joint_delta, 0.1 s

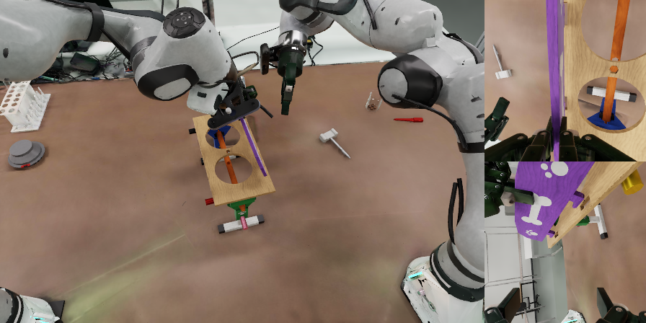R joints 16 53 4 -55 37 53 -49, 447 -188 255, -89 23 -40, 39 -8 -92, 88. L joints -11 20 -49 -109 35 143 89, 412 -53 279, 31 -28 -91, -17 93 -34, 9. Camera -202 3 857, 62 -6 -79, -10 -99 0

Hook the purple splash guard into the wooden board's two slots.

L499507499503500502500491
